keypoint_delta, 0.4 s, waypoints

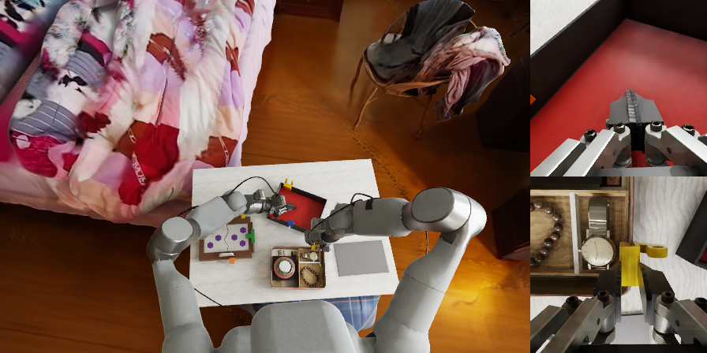R 188 1300 339, -13 99 0, 1 0 100, 16. L 114 1349 516, 79 59 16, 19 1 -98, 0. Camera 1391, -1 90 44, 100 1 0

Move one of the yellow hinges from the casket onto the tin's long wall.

R501505500500500505500500496 L495510494496506498496506498
